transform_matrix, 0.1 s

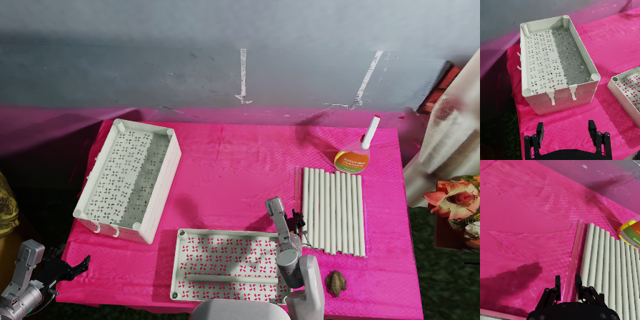R 444 -133 71, 79 -5 -62, 23 -90 37, 23. L 251 449 226, 76 -25 -59, -33 -94 -3, 70. Camera 62 1 1177, 46 3 -89, 5 -100 0
right matrix: 0.574 0.231 0.786 0.444 0.435 -0.899 -0.053 -0.133 0.694 0.372 -0.616 0.071; gripper: 0.023
left matrix: 0.553 -0.333 0.764 0.251 -0.220 -0.943 -0.251 0.449 0.804 -0.030 -0.594 0.226; gripper: 0.070

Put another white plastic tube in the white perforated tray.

right matrix: 0.602 0.118 0.790 0.468 0.376 -0.914 -0.149 -0.149 0.705 0.387 -0.595 0.063
